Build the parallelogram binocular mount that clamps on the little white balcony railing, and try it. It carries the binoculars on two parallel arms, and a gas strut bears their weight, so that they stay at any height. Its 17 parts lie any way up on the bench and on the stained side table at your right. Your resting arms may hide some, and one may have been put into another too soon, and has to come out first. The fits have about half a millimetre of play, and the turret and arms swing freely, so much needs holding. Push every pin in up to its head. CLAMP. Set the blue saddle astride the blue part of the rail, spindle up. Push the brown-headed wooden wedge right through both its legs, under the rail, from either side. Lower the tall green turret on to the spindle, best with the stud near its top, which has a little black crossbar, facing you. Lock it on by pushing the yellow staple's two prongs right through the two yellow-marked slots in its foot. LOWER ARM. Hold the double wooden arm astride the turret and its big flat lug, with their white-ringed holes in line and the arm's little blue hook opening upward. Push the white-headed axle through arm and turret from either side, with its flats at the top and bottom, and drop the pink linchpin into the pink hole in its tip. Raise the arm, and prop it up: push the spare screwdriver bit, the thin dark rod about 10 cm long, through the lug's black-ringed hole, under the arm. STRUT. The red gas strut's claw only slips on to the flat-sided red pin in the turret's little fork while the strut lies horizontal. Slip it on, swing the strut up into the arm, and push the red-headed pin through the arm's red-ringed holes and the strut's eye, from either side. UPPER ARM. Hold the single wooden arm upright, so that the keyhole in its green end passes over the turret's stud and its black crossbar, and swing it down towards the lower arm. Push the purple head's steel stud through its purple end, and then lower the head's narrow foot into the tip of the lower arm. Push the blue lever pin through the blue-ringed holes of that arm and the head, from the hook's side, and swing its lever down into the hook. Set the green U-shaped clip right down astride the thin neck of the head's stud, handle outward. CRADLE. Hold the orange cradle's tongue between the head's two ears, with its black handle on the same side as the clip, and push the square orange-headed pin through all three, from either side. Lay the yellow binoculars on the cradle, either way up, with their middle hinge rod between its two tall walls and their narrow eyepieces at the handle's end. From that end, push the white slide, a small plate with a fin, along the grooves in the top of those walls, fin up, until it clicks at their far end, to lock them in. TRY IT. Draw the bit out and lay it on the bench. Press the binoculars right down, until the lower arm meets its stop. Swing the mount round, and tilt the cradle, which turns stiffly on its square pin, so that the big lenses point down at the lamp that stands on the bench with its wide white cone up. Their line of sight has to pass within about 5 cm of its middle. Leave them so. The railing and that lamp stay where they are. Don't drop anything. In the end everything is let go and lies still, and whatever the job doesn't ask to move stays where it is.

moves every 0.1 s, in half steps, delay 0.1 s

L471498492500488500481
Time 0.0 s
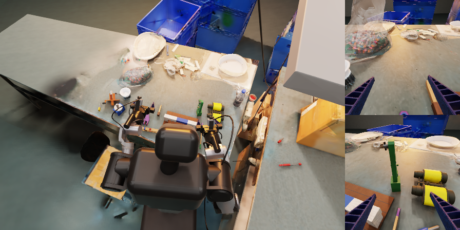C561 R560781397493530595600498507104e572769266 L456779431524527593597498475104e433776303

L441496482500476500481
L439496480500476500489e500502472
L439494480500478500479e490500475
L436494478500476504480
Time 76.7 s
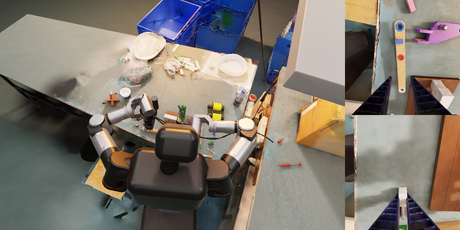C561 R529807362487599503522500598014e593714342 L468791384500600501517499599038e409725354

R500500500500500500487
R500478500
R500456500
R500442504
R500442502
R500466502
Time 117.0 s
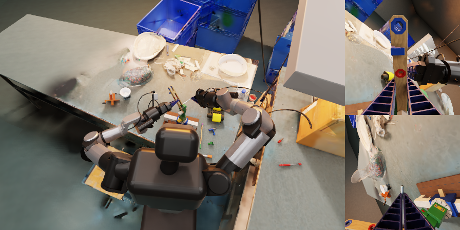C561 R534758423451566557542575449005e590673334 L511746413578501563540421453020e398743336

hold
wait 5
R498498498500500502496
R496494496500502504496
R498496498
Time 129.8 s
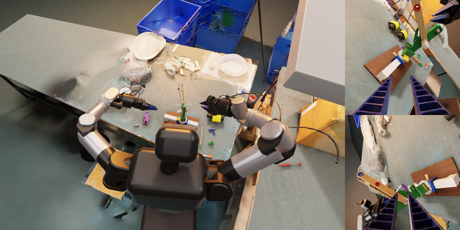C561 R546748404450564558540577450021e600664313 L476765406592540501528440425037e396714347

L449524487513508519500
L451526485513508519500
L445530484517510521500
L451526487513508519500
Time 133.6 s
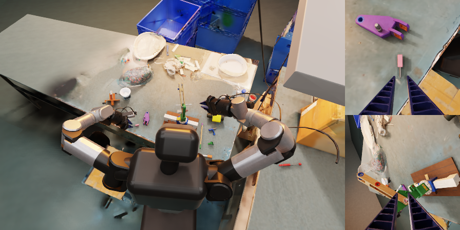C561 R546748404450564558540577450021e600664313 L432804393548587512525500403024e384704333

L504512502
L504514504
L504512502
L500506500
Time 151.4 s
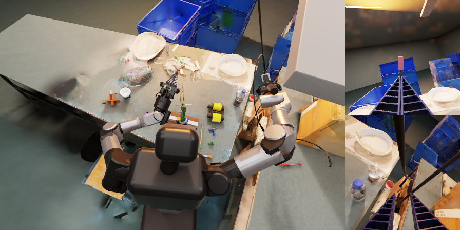C561 R648735431526554580589455501030e608677315 L508711437541454578591519463003e420743351

R459506521501490510500
R459504517501490508500
R441506522503486512500
R432506527503484514500
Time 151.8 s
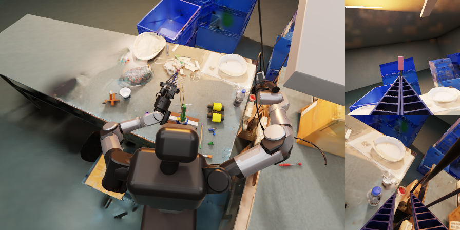C561 R637736436514555582592463509030e608679317 L508711437541454578591519463003e420743351

R457506515501490508500
R455502515501490508500
R439500518503484512500
R427498523503482514500
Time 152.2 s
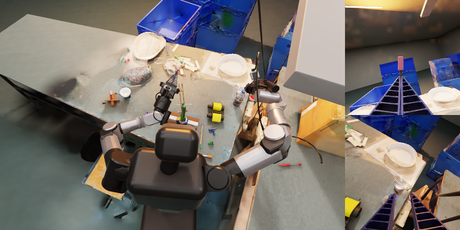C561 R626737440502554584594470518030e608682318 L508711437541454578591519463003e420743351

R457500513501490510500
R455498513503490508500
R441496514503486510500
R425498517503482512500
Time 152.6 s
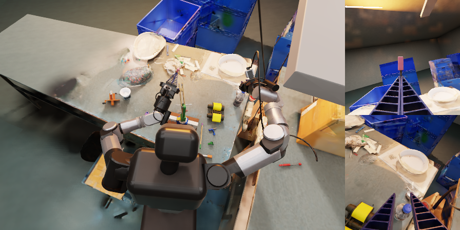C561 R615736443490553584594477526030e608684320 L508711437541454578591519463003e420743351

R453498511501488508500
R456496507501490508500
R441488510503486512500
R425490511503482512500
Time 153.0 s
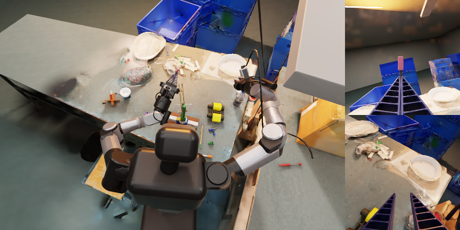C561 R603735445478550583592483535030e608686322 L508711437541454578591519463003e420743351

R454494507503488508500
R454492505503488508500
R440488506503486510500
R424486507503482512500
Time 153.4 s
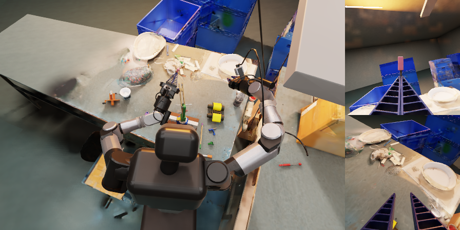C561 R591733447466547581589488544030e607689324 L508711437541454578591519463003e420743351

R454492505503488508500e501522510
R458490501503488508500e502524506
R442482498505484510500
R428478499505482512500
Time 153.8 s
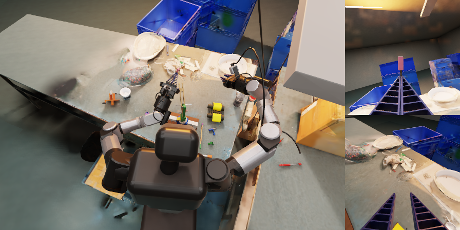C561 R579730447454543578584493553030e607692327 L508711437541454578591519463003e420743351

R454486497503488508500
R454486497503488508500
R442482498503484510500
R428480497505482512500
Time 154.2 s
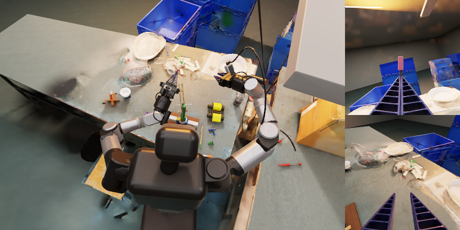C561 R568726447443537574579497562030e606694329 L508711437541454578591519463003e420743351

R458486497503490508500
R457484491502488506500
R441476488505482510500
R433470486505480512500
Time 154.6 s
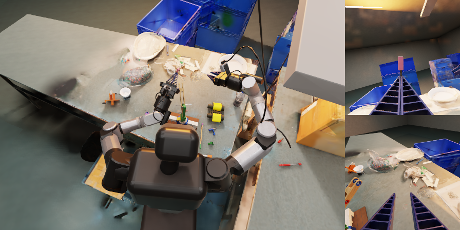C561 R556722445434532568572500570030e604695331 L508711437541454578591519463003e420743351

R459482491502488506500
R459480491504488506500
R445476486505484510500
R433470484505480512500
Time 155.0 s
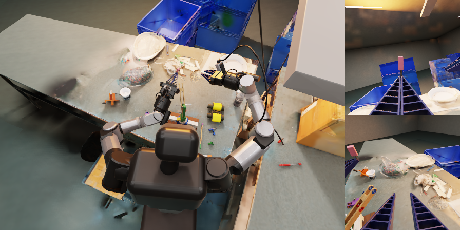C561 R546717443425526561563502577030e602698334 L508711437541454578591519463003e420743351

R459480491505488508500
R463478486505488508500
R450472475500486506500
R461478483502490504500
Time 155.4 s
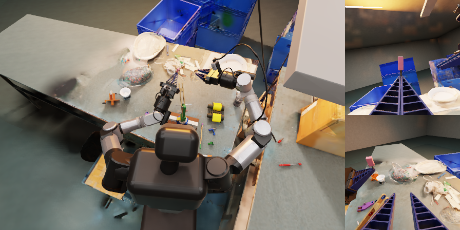C561 R536713440418521554556505583030e600700336 L508711437541454578591519463003e420743351

R484492493
hold
hold
hold
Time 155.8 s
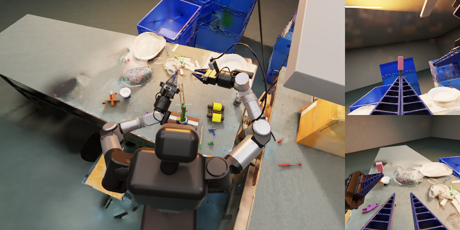C561 R532711438416519551553505585030e600699336 L508711437541454578591519463003e420743351

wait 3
R527490514502510494500
R554482529503518486500
R556476528505520484500
R554476529505520486500
R558474526505520486500e503456484
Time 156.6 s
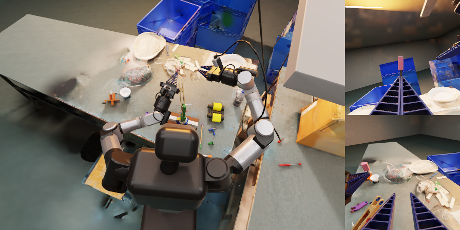C561 R542708443425525562563498578030e601695334 L508711437541454578591519463003e420743351

R558472526505522488500e501456484
R564470524505522488500
R557470518505518490500
R561462518507520489500
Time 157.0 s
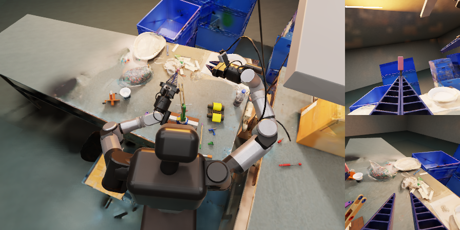C561 R554702448438529573573489567030e602687331 L508711437541454578591519463003e420743351

R543474513506514494500
R553462511508516493500
R579448515509526489500
R595428514513530489500
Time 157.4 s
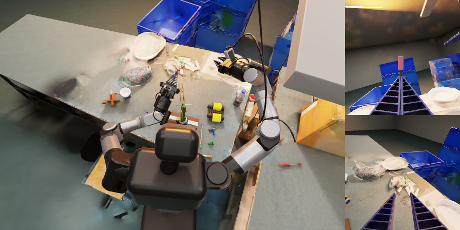C561 R567695451450528582581482555030e602684328 L508711437541454578591519463003e420743351

R589430508513526491500
R588430502516526493500
R592424498518526493500
R586426492516524493500
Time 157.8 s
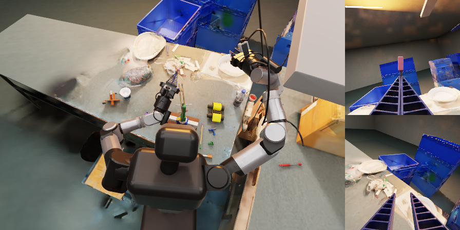C561 R587681453470521593589472535030e604678323 L508711437541454578591519463003e420743351

R586424490516524495500
R589422482518524497500
R587422476518522499500
R582424473518522497500
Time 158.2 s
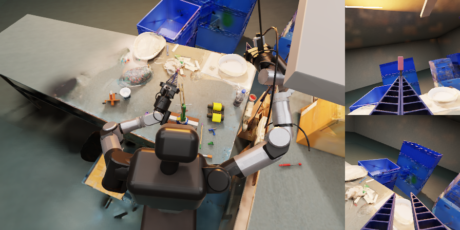C561 R605665450487511599593466516030e606675317 L508711437541454578591519463003e420743351

R582424473520522497500
R580426465520520499500
R579428459520518501500
R577426455520518499500
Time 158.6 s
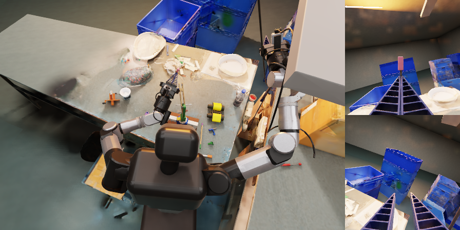C561 R622650443503497600593464496030e608673311 L508711437541454578591519463003e420743351

R577428455520518499500
R577430449522518501500
R580434443522518503500
R574436439520516501500
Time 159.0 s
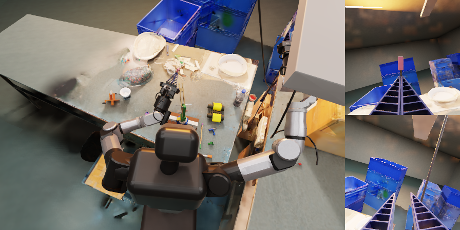C561 R639636433516482597591466478030e610674306 L508711437541454578591519463003e420743351

R572436437522514501500
R564448442520512501500
R553462448516510501500
R545464453514508501500
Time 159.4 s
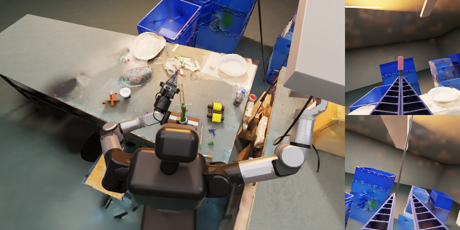C561 R653625421526469591589470465030e612675300 L508711437541454578591519463003e420743351

R528476470510504501500
R530478466512506501500
R541476455514506501500
R547476449514506501500
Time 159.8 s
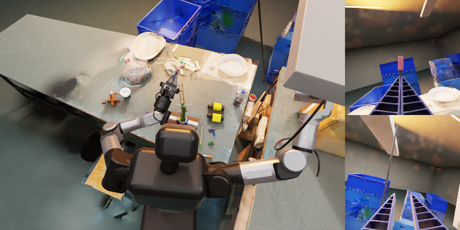C561 R660619413530461587587474459030e614677297 L508711437541454578591519463003e420743351

R532482468510506501500
R534488464512504501500
R539488453514504501500
R552488442516506503500
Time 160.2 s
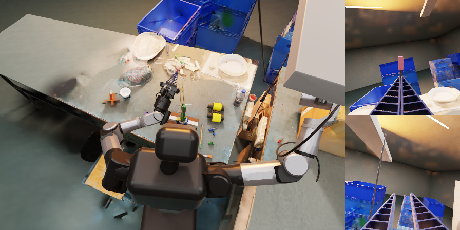C561 R668616405532453582586479454030e615678294 L508711437541454578591519463003e420743351

R530490466512504501500
R534504464512502501500
R539512453518498503500
R554522444520500505500
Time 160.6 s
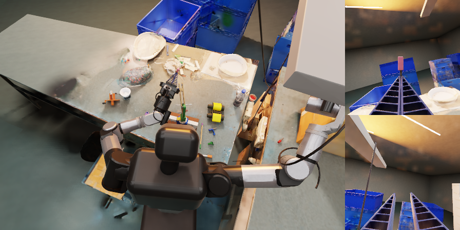C561 R675614396533445577586485452030e616681290 L508711437541454578591519463003e420743351

R534514468510500503500
R514538493508492503500
R502558502512482503500
R508574505508482503500
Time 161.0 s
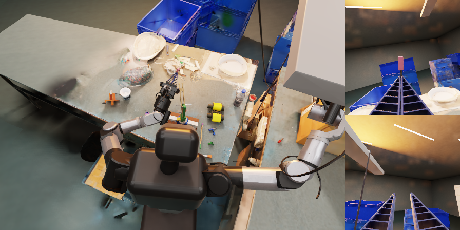C561 R680620390530437572589493456030e617684288 L508711437541454578591519463003e420743351

R493562518504482502500
R476558534500480502500
R467556542500478502500
R482538527500488502500
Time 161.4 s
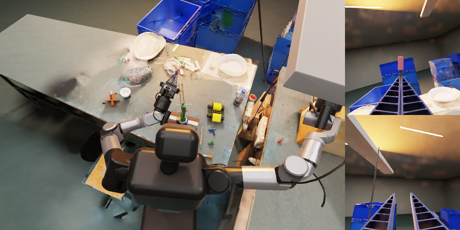C561 R677632394521435573595496470030e618685289 L508711437541454578591519463003e420743351

R476534530498490502500
R462534537498482502500
R451544549496478500500
R472530530496488498500
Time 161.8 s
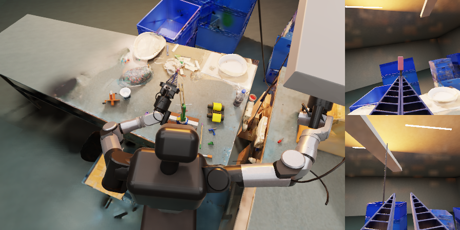C561 R670640401513435575598498481030e617684293 L508711437541454578591519463003e420743351

R472528526496488500500
R458530533498484500500
R447536544496482500500
R466524528496488500500
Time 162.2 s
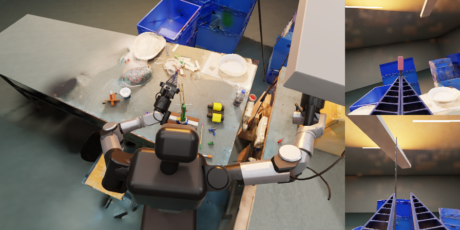C561 R663646407505437577600497491030e617684297 L508711437541454578591519463003e420743351

R466524526496488502500
R452530535496484500500
R441534544496480500500e489492539
R464522528496488500500e490492529
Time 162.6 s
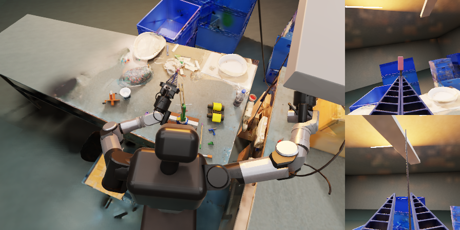C561 R654652414497439579600498502030e616684301 L508711437541454578591519463003e420743351

R461518523496488498500
R448520527496484498500
R440526534494482498500
R459518523496488500500
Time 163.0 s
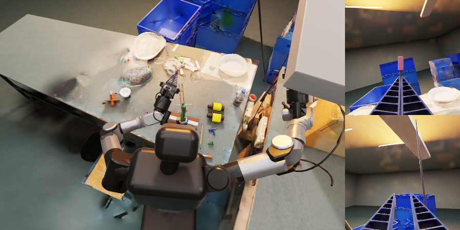C561 R644656419489441580599498513030e614683306 L508711437541454578591519463003e420743351

R467516518498490498500
R465516518498490498500
R469514518496492498500
R475510514496494500500
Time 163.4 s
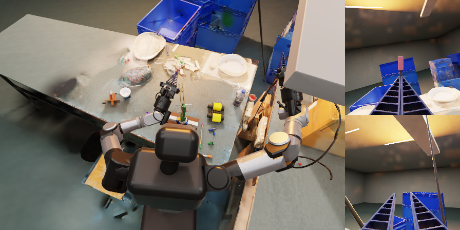C561 R637659423482442580598498520030e613684310 L508711437541454578591519463003e420743351

R477508512498494500500
R481506511498494500500
R485506509
R486506507500496498500
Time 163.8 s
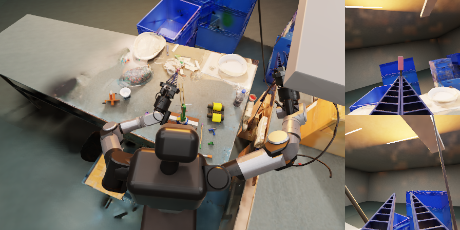C561 R634660425480444580597498524030e613684311 L508711437541454578591519463003e420743351

R484506507
R487506509498496500500
R490502507
R492502505
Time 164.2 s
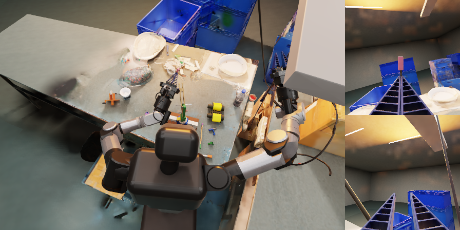C561 R631662426478444580597498526030e612684312 L508711437541454578591519463003e420743351

hold
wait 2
R471510512498492498500
R443518522494484496500
R431524525494482496500
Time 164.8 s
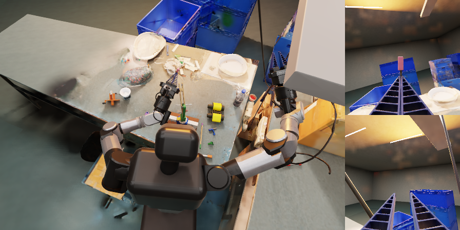C561 R627663428474445580595498530030e612684313 L508711437541454578591519463003e420743351

R461514515496490498500
R457516515496488498500
R443520520494484498500
R431524525494482496500
